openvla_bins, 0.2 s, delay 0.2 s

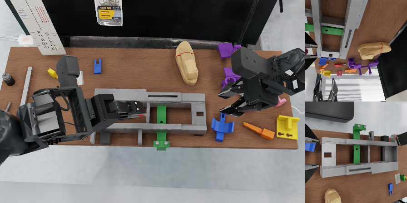R 176 3 793, -58 33 75, 3 -91 42, 36. L -38 20 758, 74 -5 67, 60 -39 -69, 11. Camera 936, 0 -42 -91

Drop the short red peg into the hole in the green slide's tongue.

128 128 128 128 128 128 87 134 128 131 129 104 142 0
